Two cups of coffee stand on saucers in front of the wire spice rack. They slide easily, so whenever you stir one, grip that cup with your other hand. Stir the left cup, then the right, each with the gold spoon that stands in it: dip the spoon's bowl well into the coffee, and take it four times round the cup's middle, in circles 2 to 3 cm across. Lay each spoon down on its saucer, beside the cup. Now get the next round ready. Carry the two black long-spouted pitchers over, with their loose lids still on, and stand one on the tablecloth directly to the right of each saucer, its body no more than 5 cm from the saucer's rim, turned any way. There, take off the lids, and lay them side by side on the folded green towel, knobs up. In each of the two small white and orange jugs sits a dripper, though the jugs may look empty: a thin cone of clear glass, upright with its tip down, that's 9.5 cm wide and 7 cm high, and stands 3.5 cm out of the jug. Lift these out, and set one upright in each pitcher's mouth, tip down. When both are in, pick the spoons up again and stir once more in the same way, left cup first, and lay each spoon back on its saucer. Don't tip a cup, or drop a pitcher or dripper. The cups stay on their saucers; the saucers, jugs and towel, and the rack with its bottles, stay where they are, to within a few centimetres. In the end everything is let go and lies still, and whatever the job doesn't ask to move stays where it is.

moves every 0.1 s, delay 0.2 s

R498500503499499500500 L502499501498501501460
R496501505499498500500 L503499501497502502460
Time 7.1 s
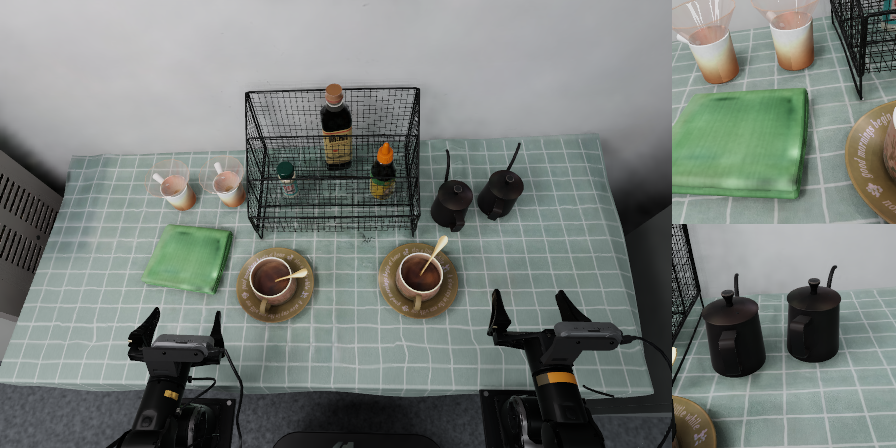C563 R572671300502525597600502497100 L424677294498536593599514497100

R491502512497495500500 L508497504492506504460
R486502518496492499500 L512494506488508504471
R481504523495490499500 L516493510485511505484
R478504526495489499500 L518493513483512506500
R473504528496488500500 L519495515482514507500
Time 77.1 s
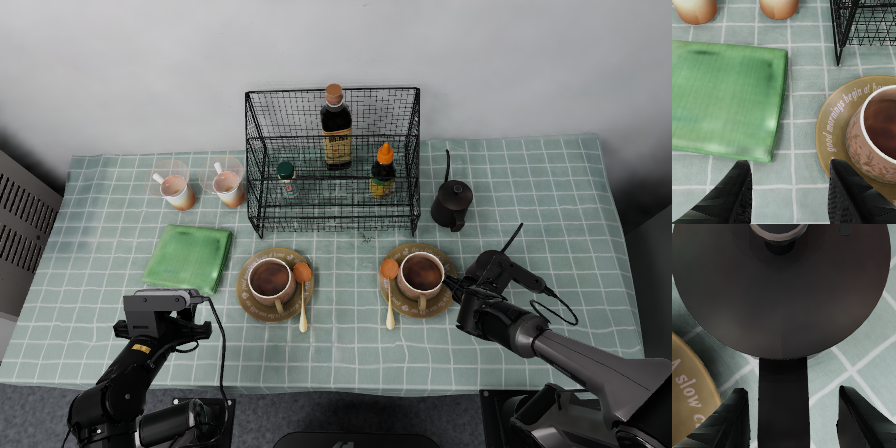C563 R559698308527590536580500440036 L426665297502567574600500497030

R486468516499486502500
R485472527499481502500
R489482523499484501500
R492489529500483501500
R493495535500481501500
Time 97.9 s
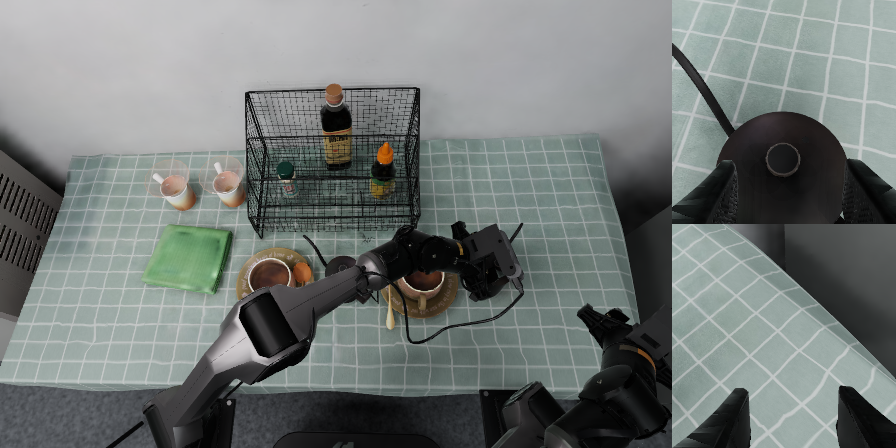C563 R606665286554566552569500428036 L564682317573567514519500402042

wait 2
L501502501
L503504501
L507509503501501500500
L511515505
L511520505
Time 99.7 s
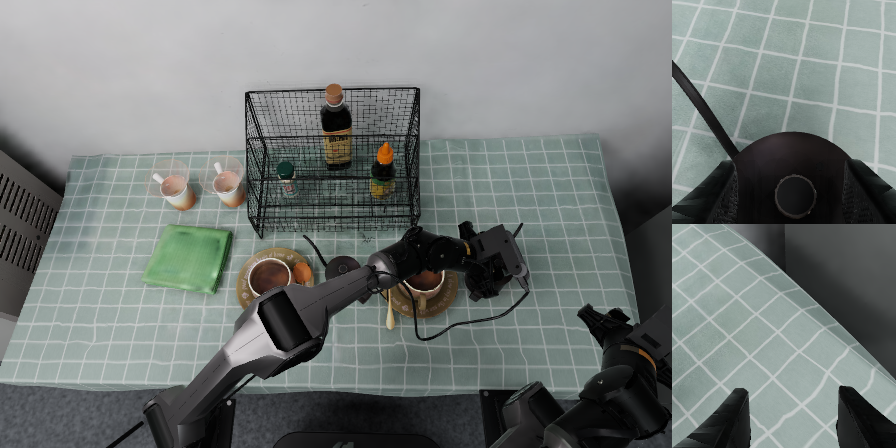C563 R606665286554567552569500428036 L568688319573567514519500402042

L500501500500500500474
L500501501500500500486
L501501500500500500486
L501501500500500500486
L501499500
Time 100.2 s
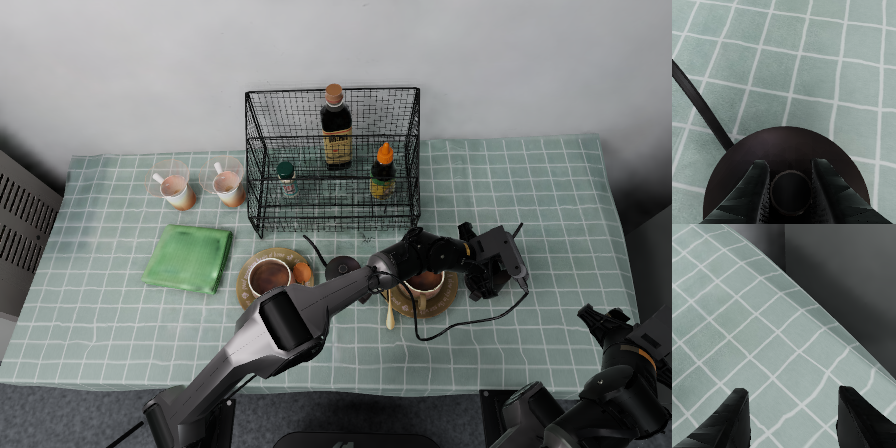C563 R606665286554567552569500428036 L569688319573567514519500402016

L500497500
L500490500
L499482499
L499479499
L499479500
L499480500
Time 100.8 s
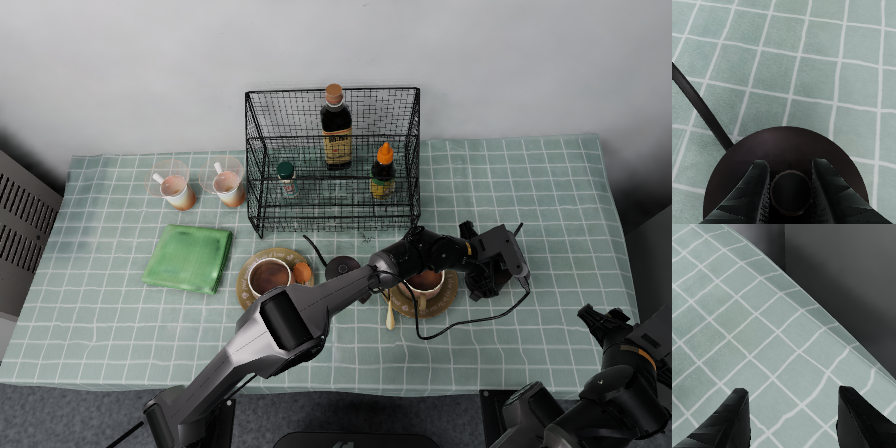C563 R606665286554567552569500428036 L568687319572568514518501402016

L500484500
L500487500
L500488501
L500489501
L500489500
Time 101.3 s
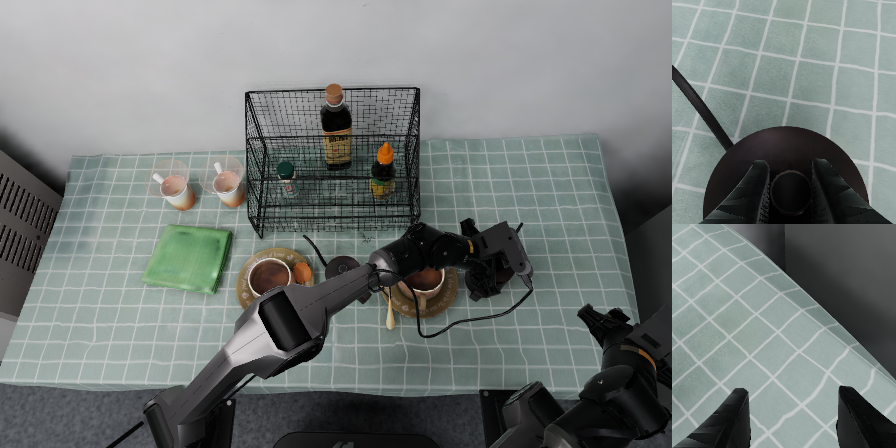C563 R606665286554567552569500428036 L568685319572568514518500402016

L500490500
L500493501
L500497500
hold
hold
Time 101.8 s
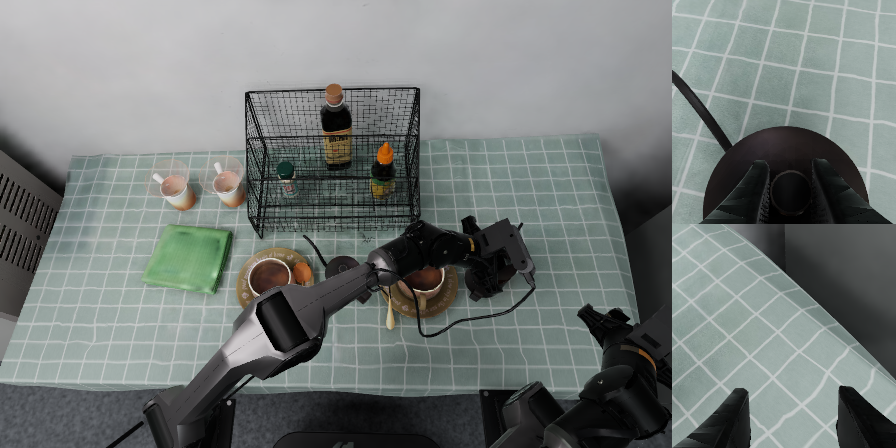C563 R606665286554567552569500428036 L569682319573567514519501402016

hold
L495500502500499500490
L490498503500497500490
L476496507500493500490
L467493512500489499490
L470493513501489499490
L468493515500488498490
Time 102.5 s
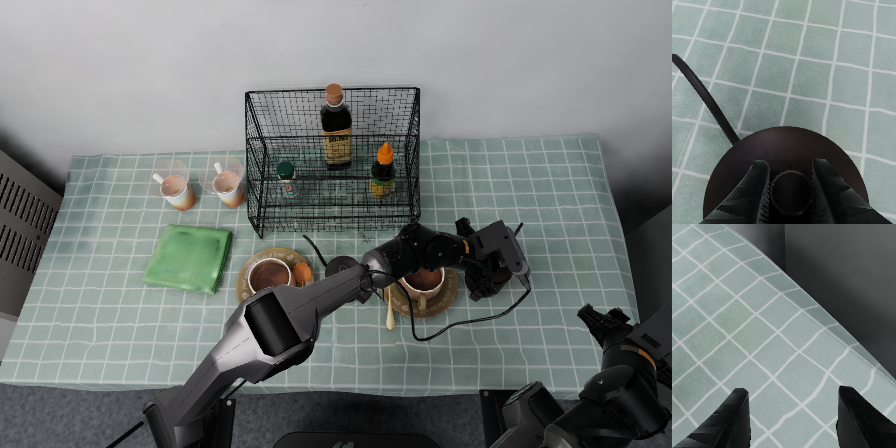C563 R606665286554567552569500428036 L562680318571569517522501402016

L464494514500488498490
L459496514501487499490
L457496514500487499490
L457496513500487498490
L456497513501487499490
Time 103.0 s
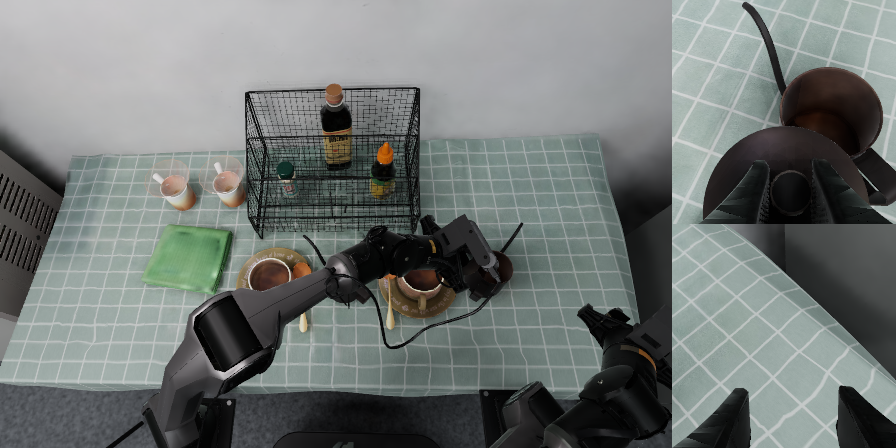C563 R606665286554567552569500428036 L547677321568568527537501407016

L456498513501487499490
L456499512501487499490
L455500512501488500490
L454501511501488500490
L454501511501488500490
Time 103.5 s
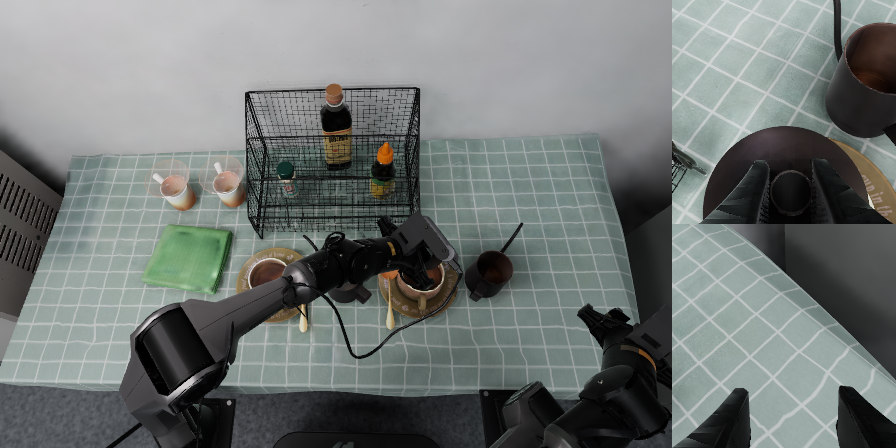C563 R606665286554567552569500428036 L527675323562568539552501415016

L455502511502488500490
L455502510502488500490
L454503509502489500490
L454503508501489500490
L454504508501489500490
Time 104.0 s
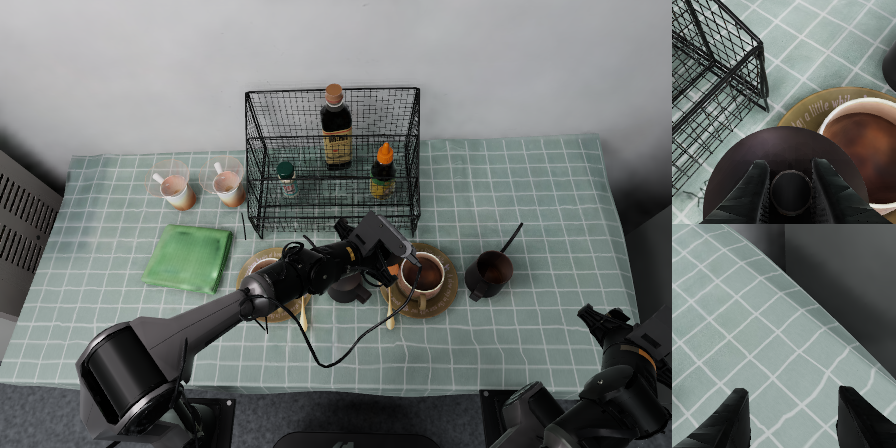C563 R606665286554567552569500428036 L511675325556568547563502423016

L455504507501488500490
L455505507501488500490
L455505506501488500490
L454506506501488500490
L454507506501488500490
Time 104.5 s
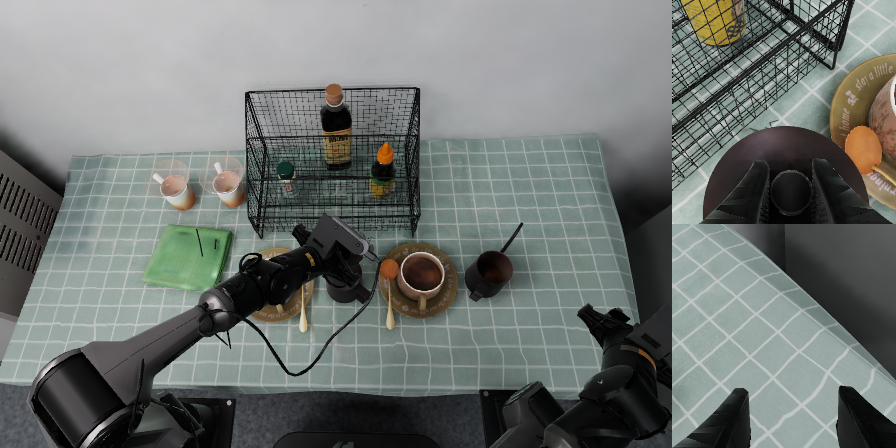C563 R606665286554567552569500428036 L492676326548568555574502433016

L454508506501487500490
L454508505501487500490
L455508504501487500490
L454508504501486500490
L454509504501486500490
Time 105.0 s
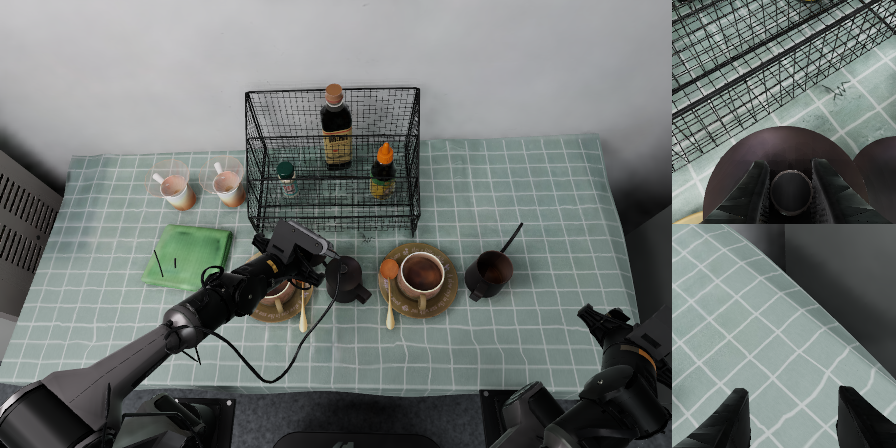C563 R606665286554567552569500428036 L474678326538568562584502446016

L454510504501485500490
L454510505501485500490
L454511505501484500490
L454511505501484500490
L454512506501483500490
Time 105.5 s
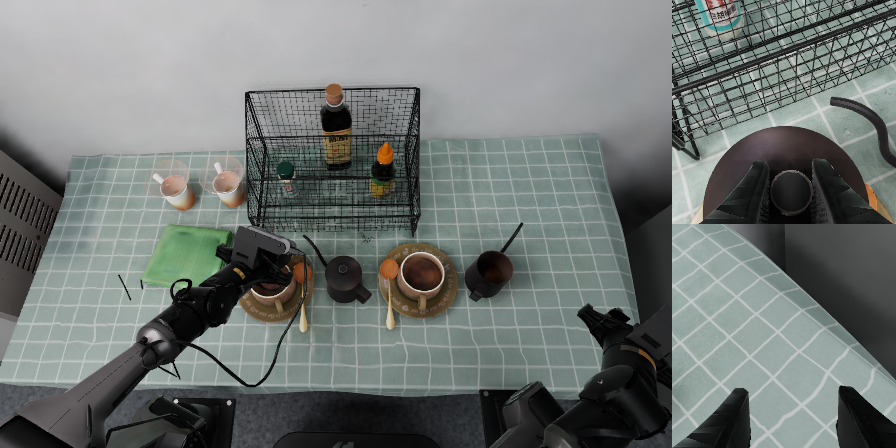C563 R606665286554567552569500428036 L456681327525568569593503463016

L454513507501483500490
L455514507501483501490
L456516508501483501490
L456519509500483501490
L458520509500484500490
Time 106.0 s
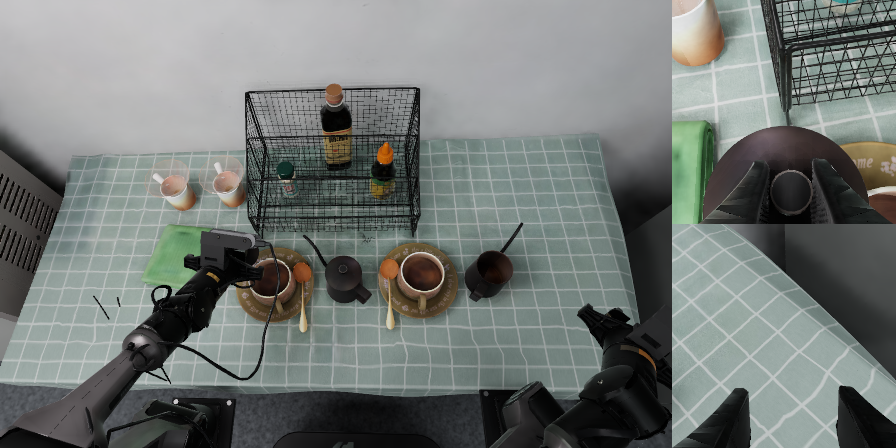C563 R606665286554567552569500428036 L439685329508568573599503486016

L460522510500484499490
L463522509501486499490
L468520508501487499490
L478514505501492500490
L483514504500494500490
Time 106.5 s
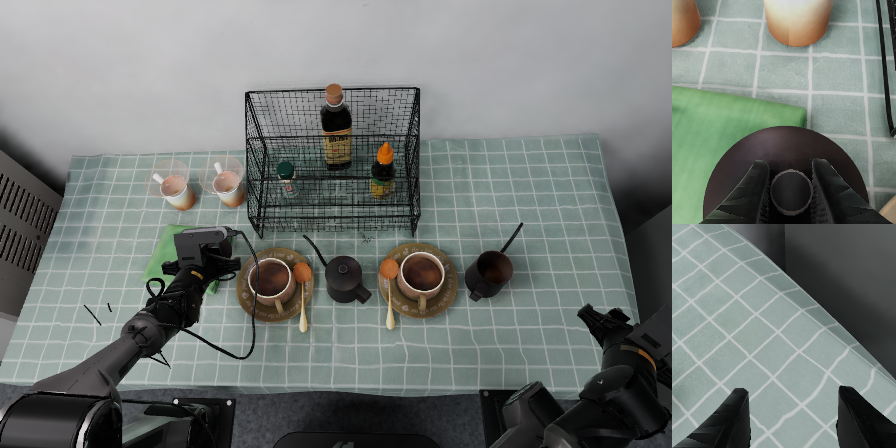C563 R606665286554567552569500428036 L424692332493567574600501508016

L485516502500494500490
L486517502500495500490
L488515501500496500490
L490512501500497500490
L493512500
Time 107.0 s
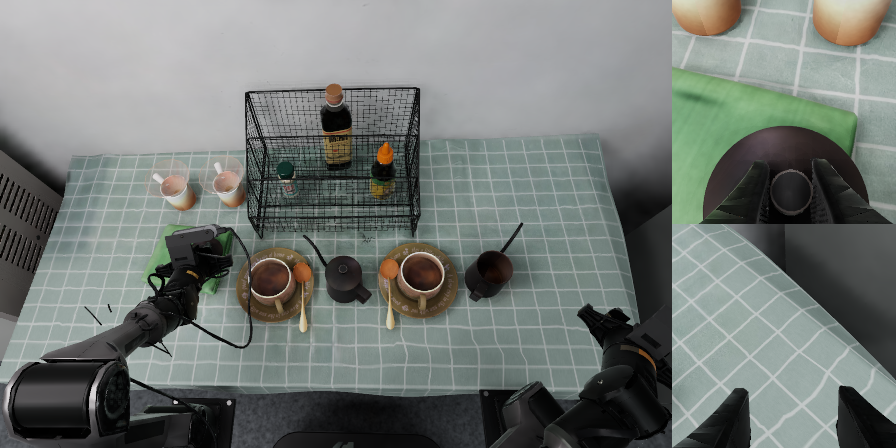C563 R606665286554567552569500428036 L418697334488567573599500516016

L494513499
L495514498
L496511498
L497510498
L497509498
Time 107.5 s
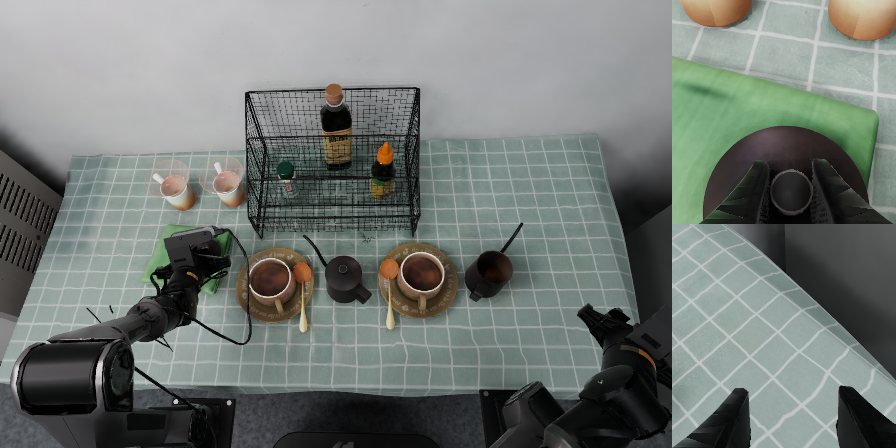C563 R606665286554567552569500428036 L417700334488567573599500517016

L498508498
L498506497
L498506497
L498505497
L498505498
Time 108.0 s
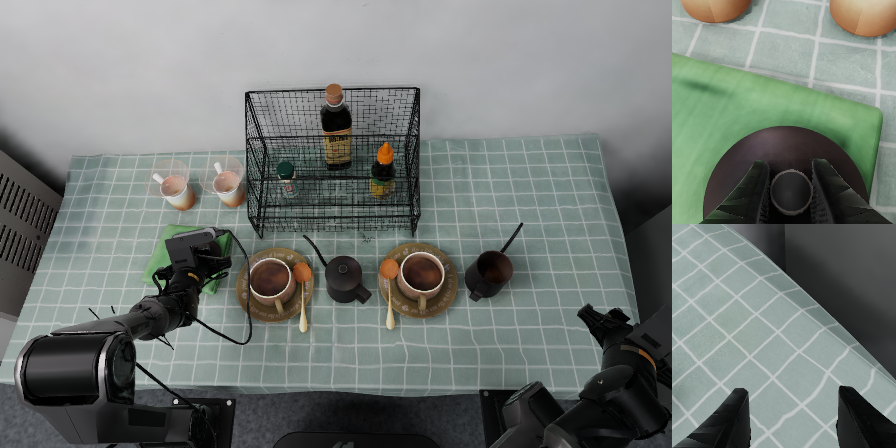C563 R606665286554567552569500428036 L417701334488567573599500517016

L498504498
L498503499
L498502499
hold
hold
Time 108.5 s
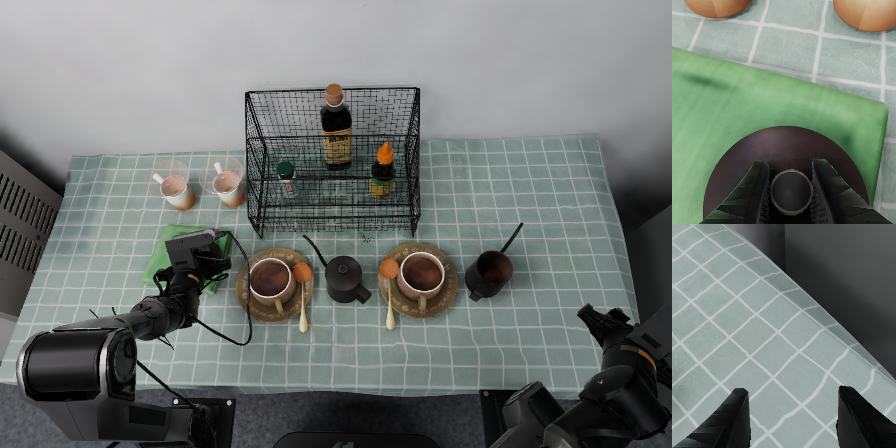C563 R606665286554567552569500428036 L416702334487567573599500517016

hold
hold
L500501499499499500520
L501501499500499500520
L501501499500500500514
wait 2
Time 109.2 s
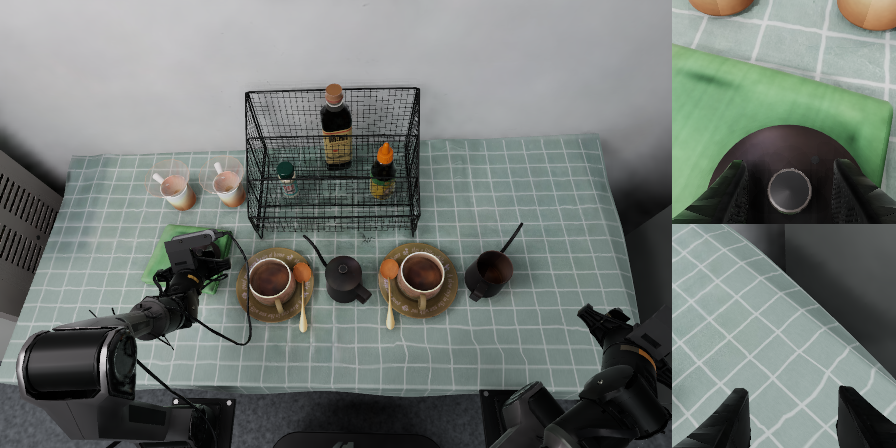C563 R606665286554567552569500428036 L416702334487567573598500518034

L500498501
L501497500
L501496499
L502489493
L503482488500501501500
L510479482498504502508
L517480480496507502508
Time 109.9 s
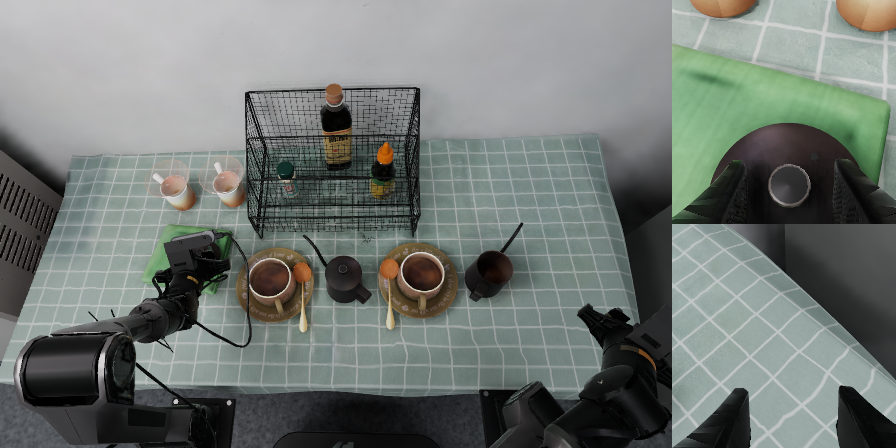C563 R606665286554567552569500428036 L416699333487566574598501517034

L527483482494513503500
L534486484493517504500
L540488488493521505500
L543487492494523504500
L544486494495523503500
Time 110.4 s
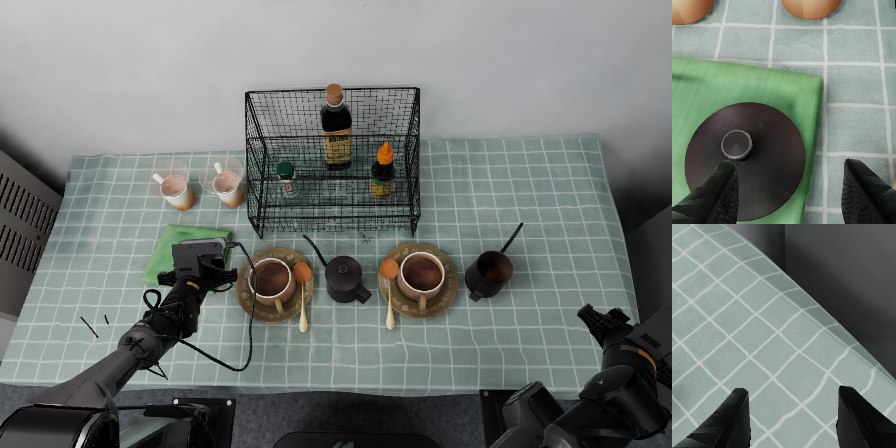C563 R606665286554567552569500428036 L427692326496570571600507498041

L544487494495523503500
L544487493495524504500
L544487493495525504500
L545487492495526504500
L545488491495526503500
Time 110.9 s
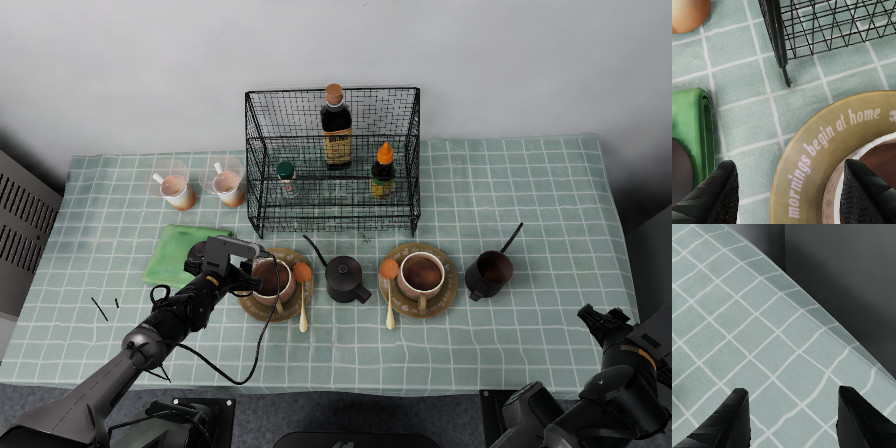C563 R606665286554567552569500428036 L444688324515576563593510466041

L546489490495526501500
L545491490494526501500
L545492489494526501500
L544493489494525501500
L543494488494525501500
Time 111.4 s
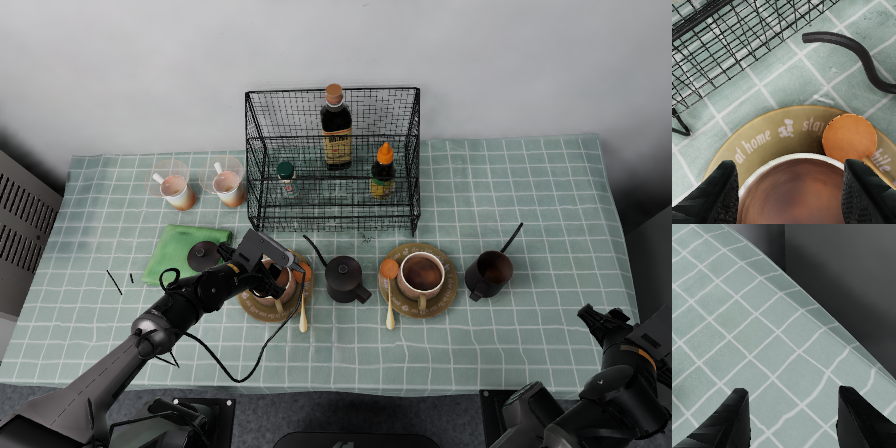C563 R606665286554567552569500428036 L462684321533580550574511434041

L542494487494525501500
L541494486494525501500
L538495487494524501500
L527496489495517500500
L523497490496515500500
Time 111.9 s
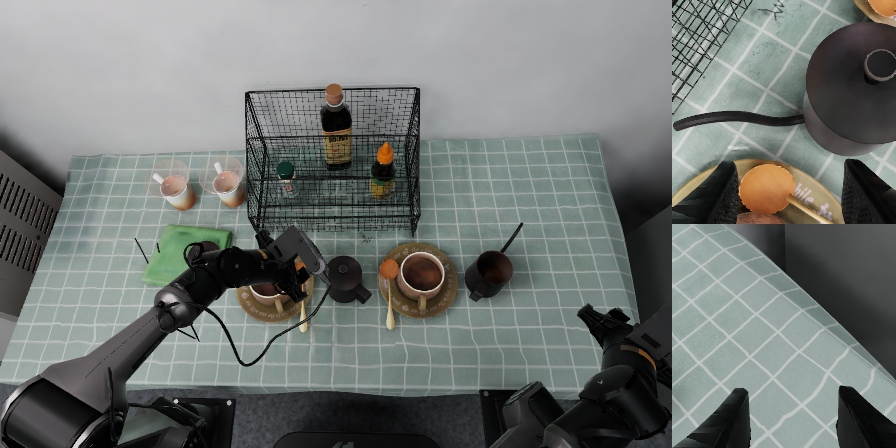C563 R606665286554567552569500428036 L479682318546584530545507411041

L521497491496514499500
L521496491496513499500
L518496491497512499500
L513497492497508499500
L511497493497507499500
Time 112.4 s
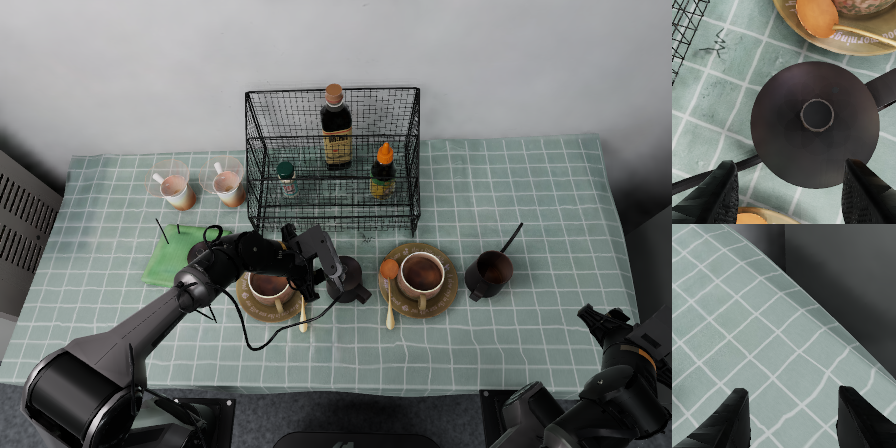C563 R606665286554567552569500428036 L485682317550584520531504405041

L511497494497507499500
L512496493497507499500
L512496493498507499500
L510496493498507499500
L508497494498505499500
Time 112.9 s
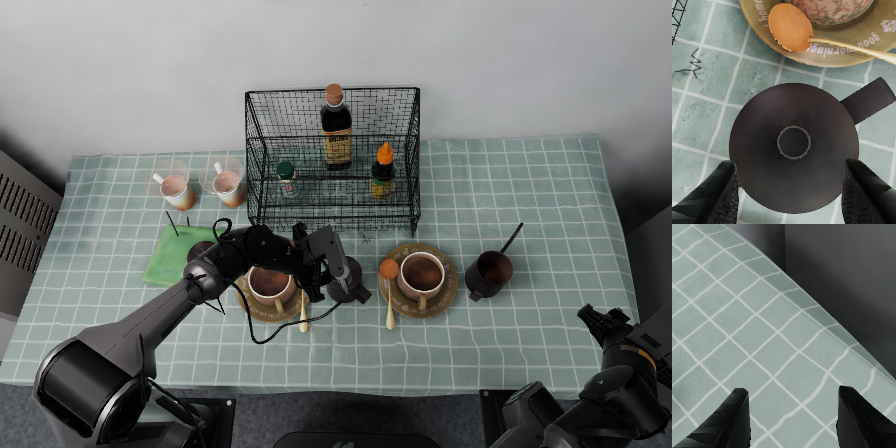C563 R606665286554567552569500428036 L489682316551585515524503403041

L507497494497504499500
L505497495497503499500
L504497495498502499500
L503497496
L503496496
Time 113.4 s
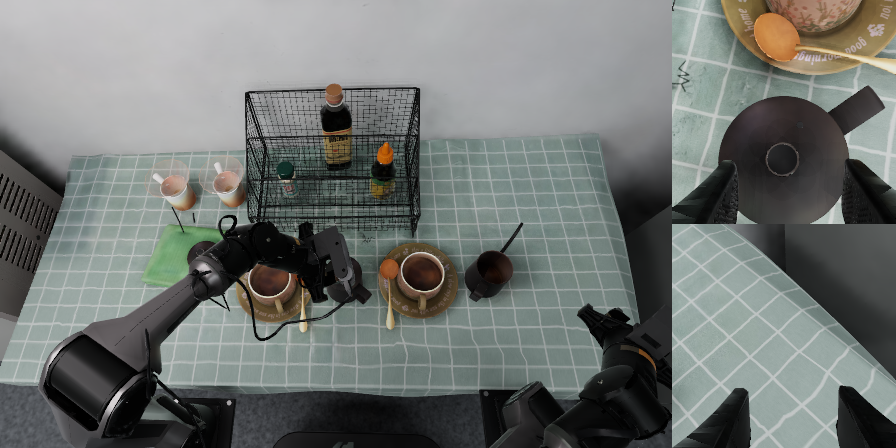C563 R606665286554567552569500428036 L490682315552585513520502402041

L503497496
L502497497
L502498498
L501498499
hold
hold
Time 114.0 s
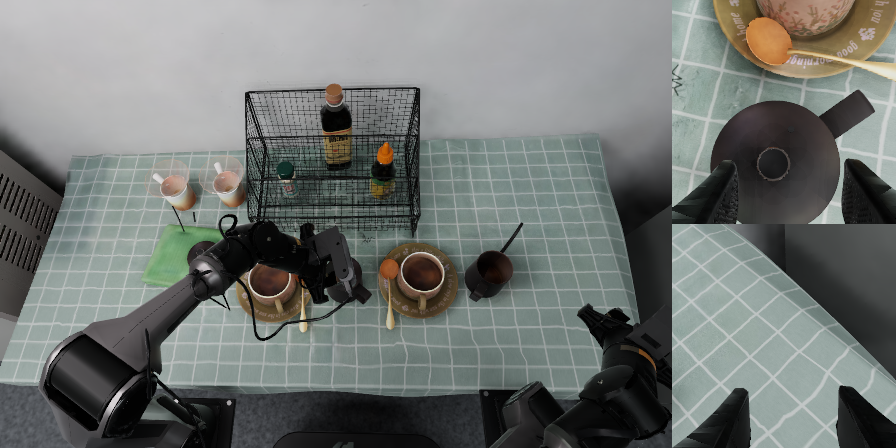C563 R606665286554567552569500428036 L491681315552584511519501402041

hold
L501502501
L501504502
L503510504
L505517507
L506520508
L505520510
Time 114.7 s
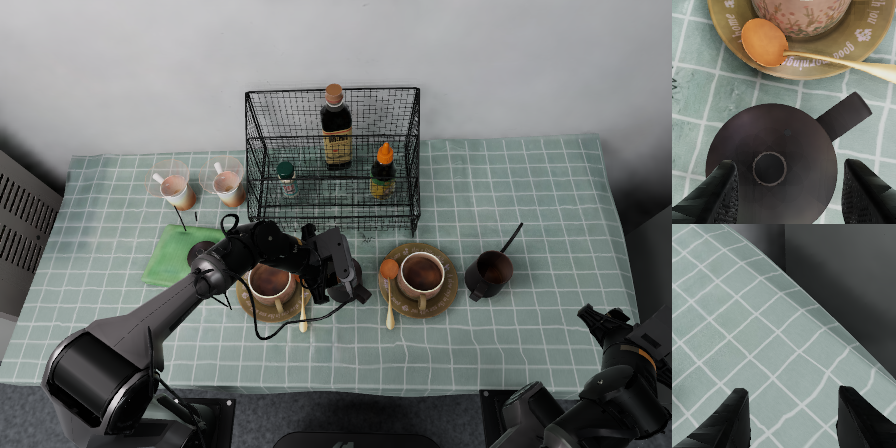C563 R606665286554567552569500428036 L492683314553584509518499402041

L503515508501500501500
L502511506
L501507505
L501503505
L500502505
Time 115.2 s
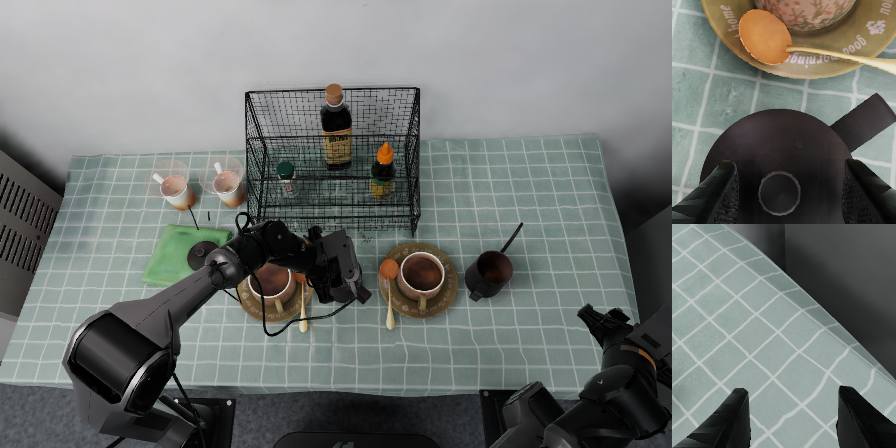C563 R606665286554567552569500428036 L493689316552585508517499401041

L500501504
L500501504
L500501504
L500501503501499500460
L500501502501499500460
L500501501500499500475
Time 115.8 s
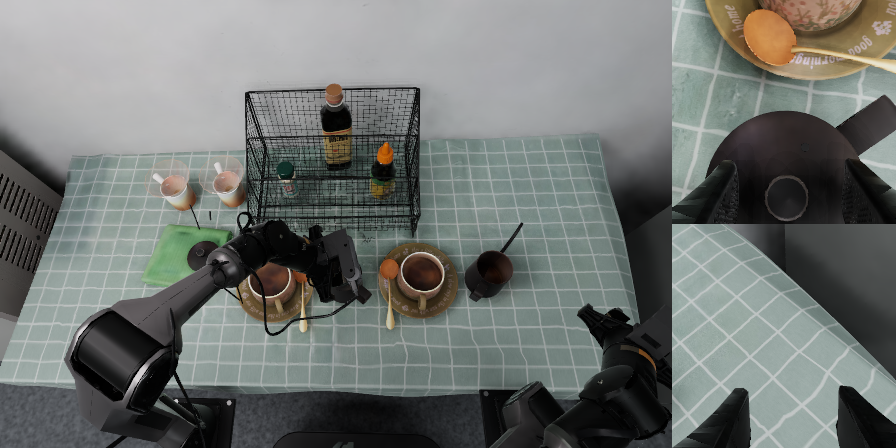C563 R606665286554567552569500428036 L493689317552585509517500402026

L500501500500500500486
L500501500500500500486
L500501500500500500486
L499500500
L499499500
L499492499
L499486499
L499481499
L499477499
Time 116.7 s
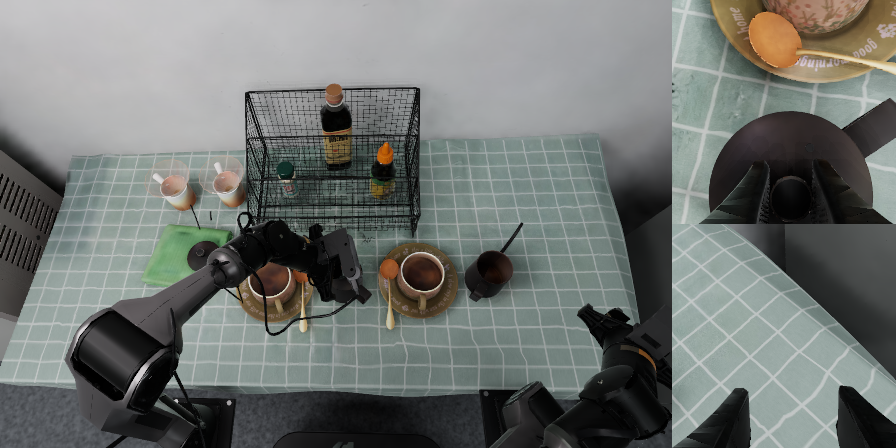C563 R606665286554567552569500428036 L494688318552585510519500402016

L498482498
L498488497
L498492497
L498494498
L498494498
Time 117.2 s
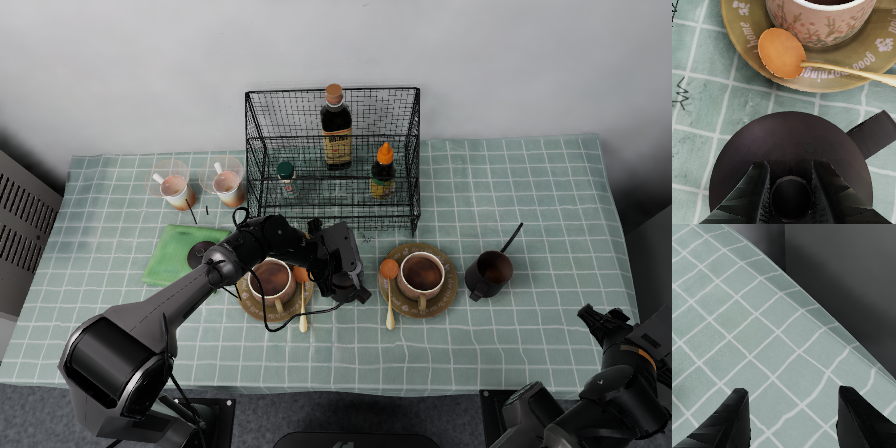C563 R606665286554567552569500428036 L494684318552585511519500402016

L498494498
L498495498
L499497499
hold
hold
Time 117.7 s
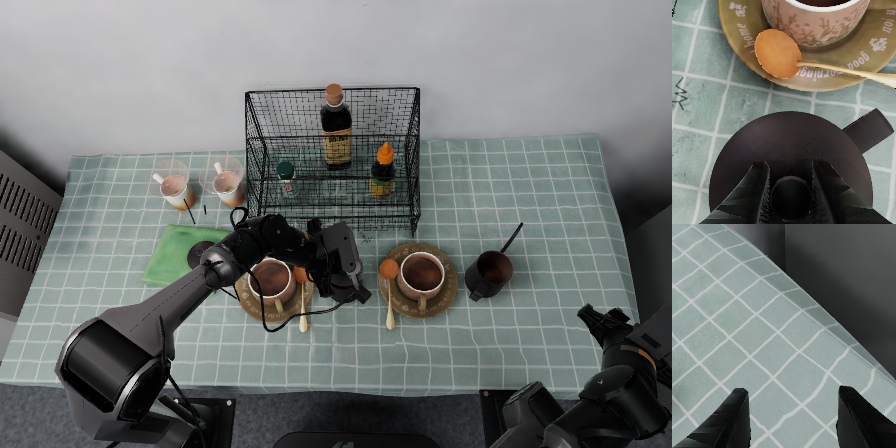C563 R606665286554567552569500428036 L494682317552585510518501402016

hold
L494500502500499500490
L488499503500497500490
L475500506500495500490
L464502508500493500490
L466503506499493501490
L465502505499492500490
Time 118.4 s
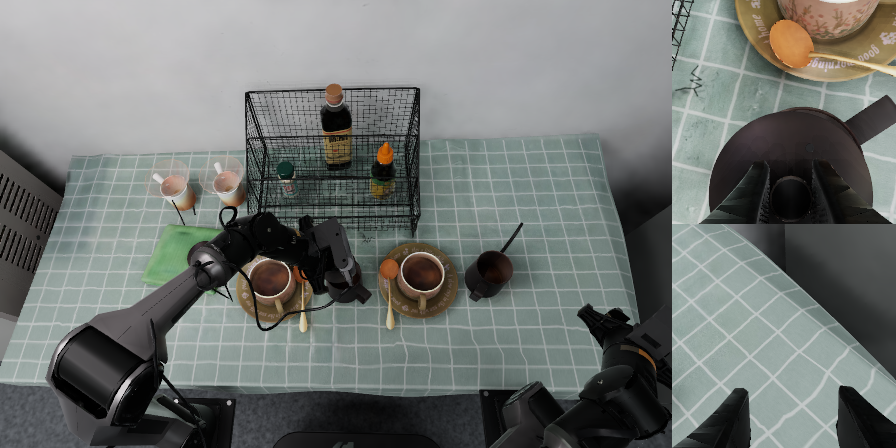C563 R606665286554567552569500428036 L487681320552585514523502403016

L463502505499491499490
L459503506499491499490
L459503506499491499490
L459502505499491499490
L459502504499490499490
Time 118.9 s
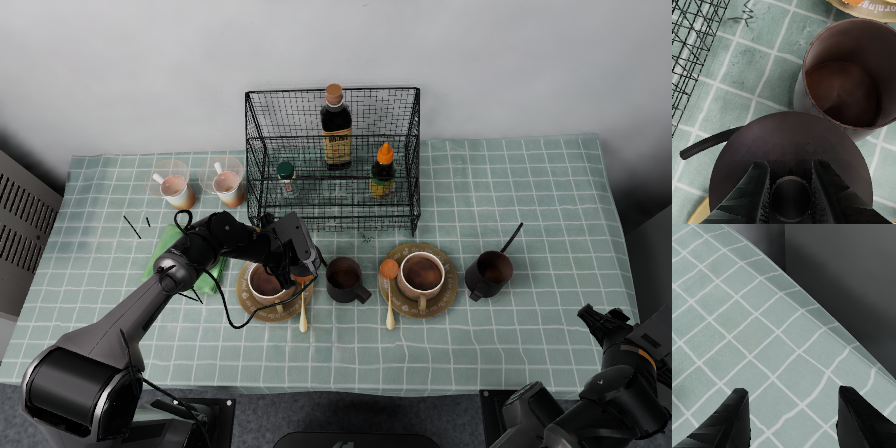C563 R606665286554567552569500428036 L469681323549585521537502407016

L459503504499490499490
L459503504499490499490
L460503503499490499490
L460504504499490499490
L460504504498490499490
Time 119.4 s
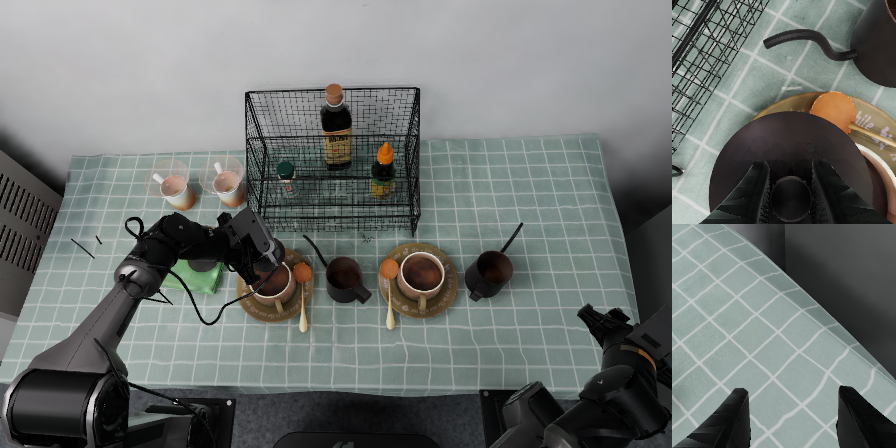C563 R606665286554567552569500428036 L450681326545585529551502414016

L461504504499490499490
L461505505499490498490
L460506506499490499490
L461507506498490498490
L461508508498489498490
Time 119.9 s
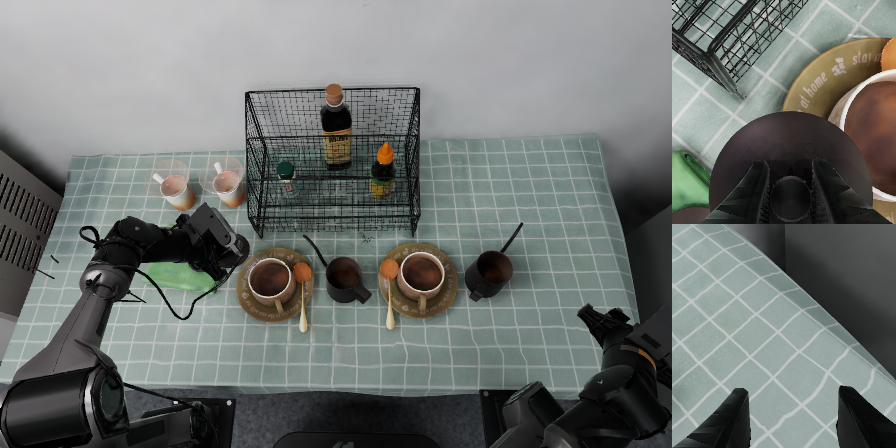C563 R606665286554567552569500428036 L434681328540585535562503422016

L460509510499489498490
L461509511500489499490
L461511511500490499490
L461514511500489498490
L461515512500489499490
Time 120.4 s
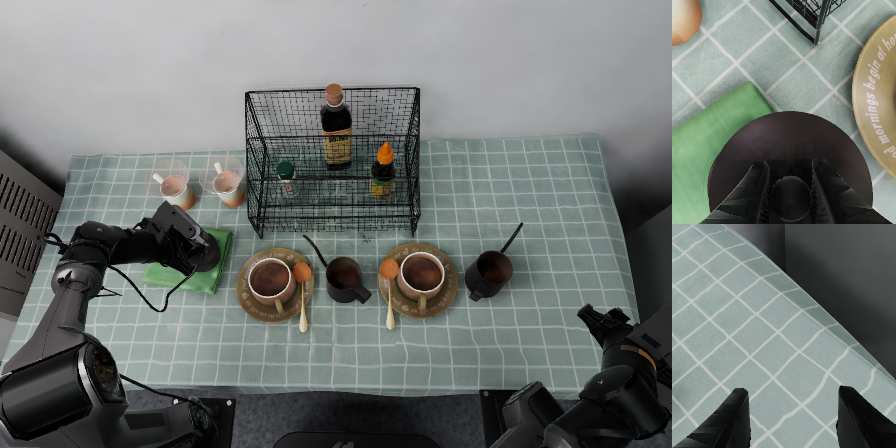C563 R606665286554567552569500428036 L416684331534585540575501433016

L462520512500488499490
L464523512501489500490
L467523511501490500490
L477517509501493500490
L483517507501494500490
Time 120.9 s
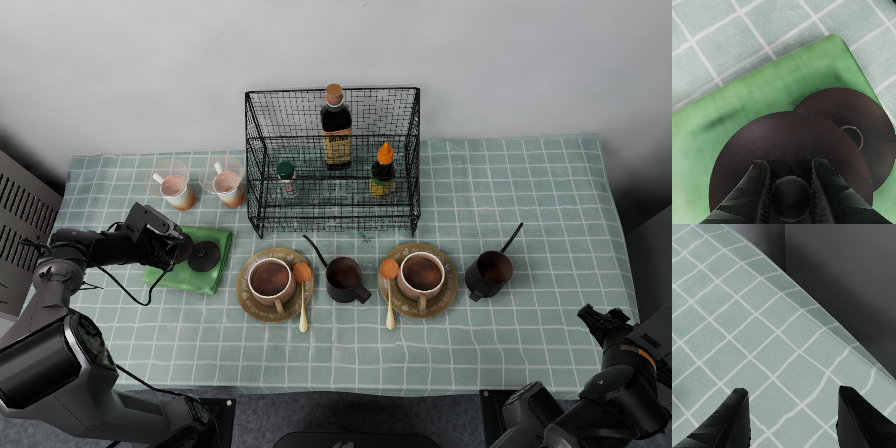C563 R606665286554567552569500428036 L403691334530585543583500443016

L487517505501495500490
L488518505501495500490
L490518503500496499490
L492517501499496499490
L495513499499497499490
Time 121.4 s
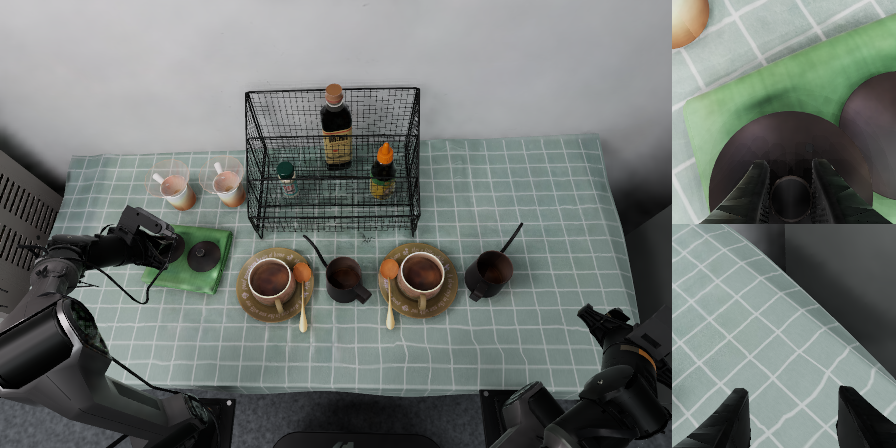C563 R606665286554567552569500428036 L398697336527585546586501448016

L497512499
L498513499
L498515499
L498514498
L498512498
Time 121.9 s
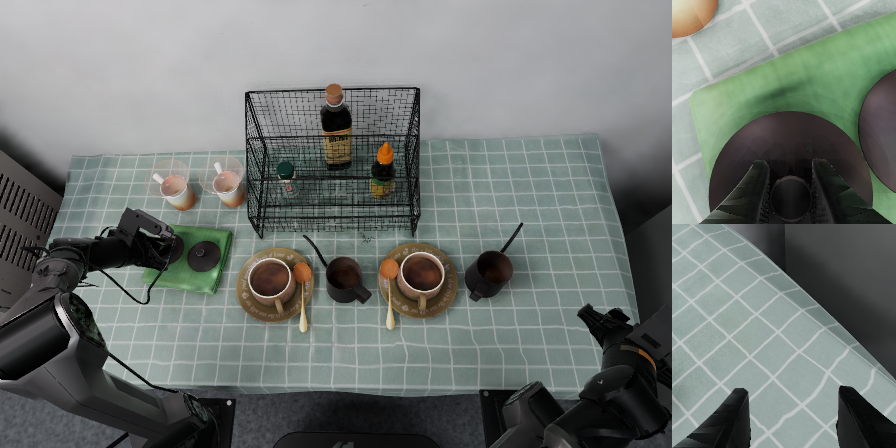C563 R606665286554567552569500428036 L397699337526585546586501449016

L499511498
L499510498
L500509497
L500508497
L500507497
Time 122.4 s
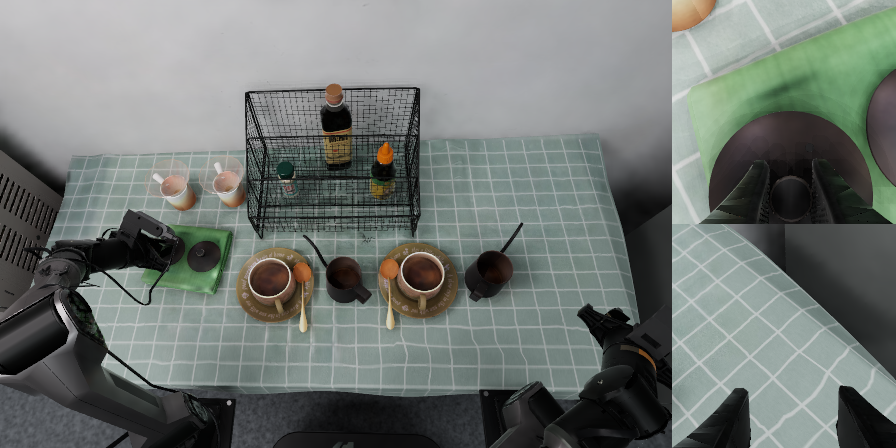C563 R606665286554567552569500428036 L396701337526584547586501449016

L499507498
L499507498
L499506498
L500503499
hold
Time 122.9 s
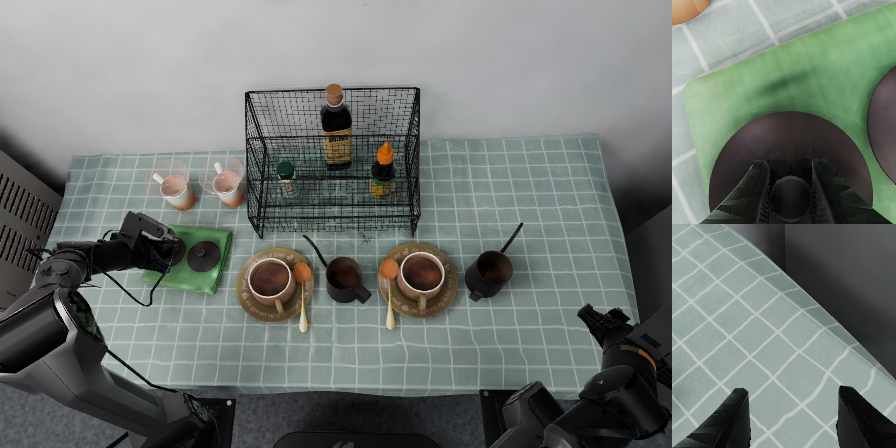C563 R606665286554567552569500428036 L396702336526585546587500450016

hold
L500501499500500500520
L500501499500500500520
L500501500500500500514
hold
